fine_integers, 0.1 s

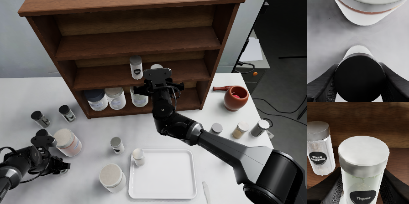R 460 -35 299, 96 3 -29, 3 -100 -1, 41. L 244 370 70, 25 -2 -97, -9 -100 0, 43. Camera 9 -3 778, 58 -2 -81, -6 -100 -2
46025,-3454,29851,-25045,-295,-18613,4074,24374,36964,6971,31030,-1460,3987,4264

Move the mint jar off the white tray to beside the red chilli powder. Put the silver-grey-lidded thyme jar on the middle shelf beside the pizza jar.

46025,-3454,29851,-25054,-300,-18609,0,24369,36764,6771,31002,-1386,3977,0
